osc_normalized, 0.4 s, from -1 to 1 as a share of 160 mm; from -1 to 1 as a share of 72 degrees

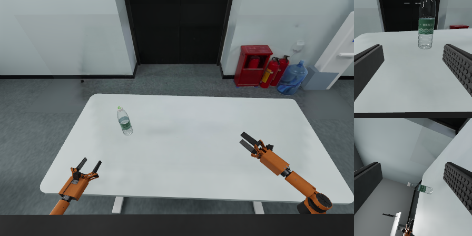R 472 -277 292, 79 62 0, 21 -26 -94, 73. L 467 429 101, 97 -21 -11, -21 -98 0, 72. Base. Camera 56 0 889, 66 0 -75, 0 -100 0

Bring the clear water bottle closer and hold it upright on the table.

[0.000, 0.000, 0.000, 0.000, 0.000, 0.000, -1.00, 0.000, 0.000, 0.000, 0.000, 0.000, 0.000, -1.00, 0.104, -0.067, 0.000]
